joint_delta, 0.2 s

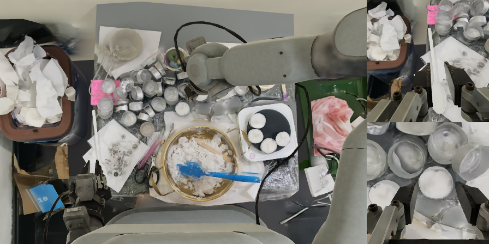R joints -155 -74 74 90 145 -22 36, 394 -50 15, 1 0 -100, 42 -91 0, 47. L joints 126 -70 -17 -131 -17 11 -28, 207 214 100, 71 8 -70, 12 -99 0, 16. Camera 137 -1 1196, 15 0 -99, -1 -100 0

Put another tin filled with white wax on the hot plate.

R500497501493503491497499 L500500500500500500500501
